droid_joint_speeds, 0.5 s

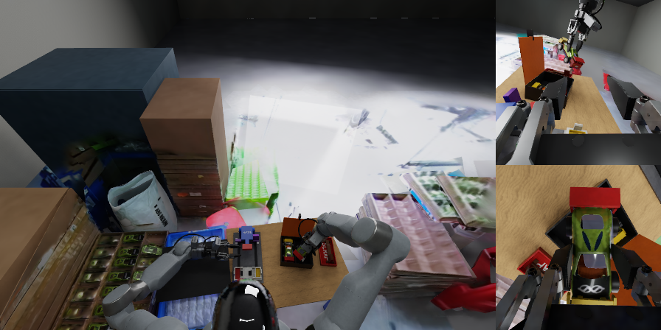R joints 72 60 -149 97 23 25 -21, 467 -310 271, 10 15 -98, 69 70 18, 46. L joints 22 -39 38 -80 -69 -13 63, 430 46 301, 1 -100 -2, -97 -1 25, 52. Camera -68 -8 1436, 71 1 -71, 1 -100 0

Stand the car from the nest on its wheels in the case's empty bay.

[-0.04, -0.15, 0.10, 0.03, 0.84, -0.65, -0.23, 0.64, 0.00, 0.00, 0.00, 0.00, 0.00, 0.00, 0.00, 0.47]
